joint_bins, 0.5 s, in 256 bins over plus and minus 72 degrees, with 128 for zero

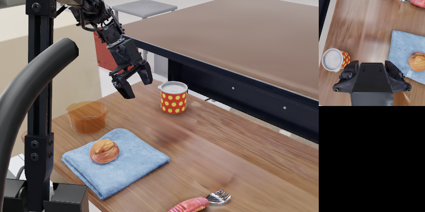R joints 37 19 2 -29 74 128, 319 154 106, 18 -40 -90, -98 -15 -13, 55. Camera -120 -294 418, 65 57 -50, 66 -75 0

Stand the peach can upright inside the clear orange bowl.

106 153 79 167 139 121 255
